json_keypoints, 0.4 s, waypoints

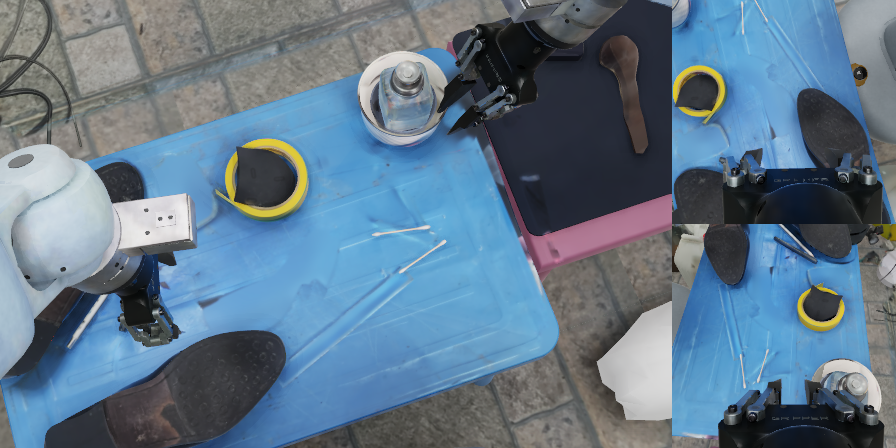R 452 -249 169, 3 48 -87, 100 -7 0, 25. L 405 91 177, -6 -16 -99, -94 35 0, 70. Camera 123 54 1196, 26 -13 -96, -46 -89 0
{"right": {"points": [448.3, -307.5, 273.6, 429.2, -247.9, 168.8, 474.2, -250.9, 168.6]}, "left": {"points": [412.1, 110.3, 295.6, 362.5, 107.2, 177.4, 447.2, 75.8, 177.2]}}

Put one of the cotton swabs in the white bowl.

{"right": {"points": [412.3, -305.9, 235.4, 387.9, -239.9, 135.7, 431.8, -239.3, 135.1]}, "left": {"points": [412.3, 110.2, 295.7, 362.7, 107.0, 177.5, 447.5, 75.6, 177.3]}}
